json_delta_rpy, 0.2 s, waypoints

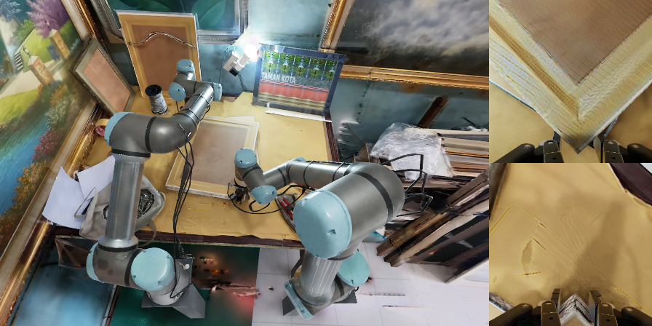R 325 19 28, 0 0 -100, -58 82 0, 37. L 822 274 33, -1 0 -100, -58 82 0, 40. Camera -198 49 1053, 57 -3 -82, -2 -100 2

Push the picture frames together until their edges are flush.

{"right": {"position": {"x": 44.6, "y": -47.2, "z": 5.0}, "rotation": {"roll": 0.2, "pitch": -1.0, "yaw": 7.5}, "grip": 0.41}, "left": {"position": {"x": -2.0, "y": 14.3, "z": 2.2}, "rotation": {"roll": -0.5, "pitch": 0.4, "yaw": 7.5}, "grip": 0.34}}
